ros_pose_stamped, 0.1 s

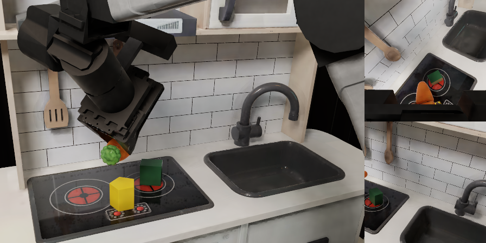R 419 197 101, 56 -47 -68, -77 -61 -21, 36. Camera -121 339 358, 85 -39 -37, -40 -92 4
pose: {position: {x: 0.4187, y: 0.1971, z: 0.1008}, orientation: {x: 0.805, y: -0.436, z: 0.394, w: 0.081}}
gripper: {position: 0.0357}

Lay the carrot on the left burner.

pose: {position: {x: 0.4148, y: 0.2297, z: 0.1049}, orientation: {x: 0.792, y: -0.444, z: 0.411, w: 0.078}}
gripper: {position: 0.0298}
